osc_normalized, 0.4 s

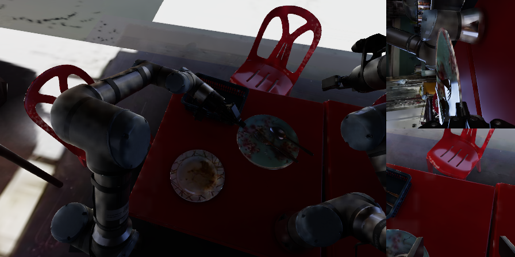R 378 -447 412, 46 -2 -89, -2 -100 1, 87. L 362 -181 207, -58 -78 -24, 15 19 -97, 3. Camera -103 -2 997, 49 1 -87, 1 -100 0

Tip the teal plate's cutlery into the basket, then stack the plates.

[0.000, 0.000, 0.000, 0.000, 0.000, 0.000, -1.00, 0.614, 0.518, -0.174, 0.012, -0.003, 0.228, 1.00]
